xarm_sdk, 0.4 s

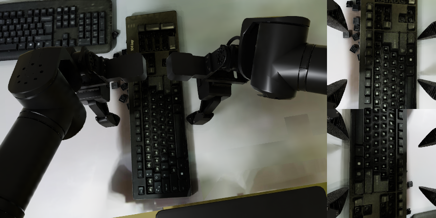R 429 140 8, 3 45 -89, 100 -8 0, 92. L 449 299 30, 0 -20 -98, -100 8 -1, 92. Camera 180 175 865, 26 2 -96, -15 -99 -7
right.set_servo_cartesian([429.2, 140.0, 7.7, -179.9, -26.6, 85.4])
right.set_gripper_position(850)
left.set_servo_cartesian([449.4, 299.3, 29.6, -179.3, -11.8, -94.7])
left.set_gripper_position(850)

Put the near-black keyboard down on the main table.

right.set_servo_cartesian([419.3, 91.9, 29.2, -180.0, -26.5, 85.4])
left.set_servo_cartesian([442.9, 274.0, 4.1, -179.6, -11.9, -95.1])
